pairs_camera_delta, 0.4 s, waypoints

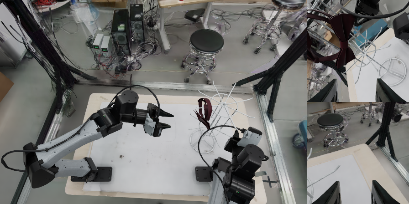R 360 132 723, 38 -56 74, 91 34 -21, 35. L 60 72 678, 96 16 23, -21 95 23, 42. Camera 962, -2 -49 -87

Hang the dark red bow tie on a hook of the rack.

done
